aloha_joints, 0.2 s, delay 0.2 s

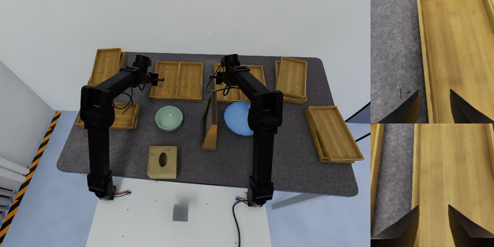R joints 11 129 106 -29 4 12, 572 -200 82, 60 6 -80, -2 -100 -8, 31. L joints -12 126 100 -25 -3 -4, 563 184 79, 62 -9 -78, -14 -99 1, 31. Camera -135 -31 834, 50 3 -86, 4 -100 -1
[-0.217, 2.196, 1.750, -0.429, -0.044, -0.068, 0.34, 0.189, 2.258, 1.847, -0.504, 0.062, 0.214, 0.34]

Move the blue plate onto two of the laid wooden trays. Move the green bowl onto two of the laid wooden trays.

[-0.214, 1.884, 1.437, -0.569, 0.255, 0.212, 0.35, -0.065, 2.014, 1.545, -0.599, -0.264, 0.087, 0.35]
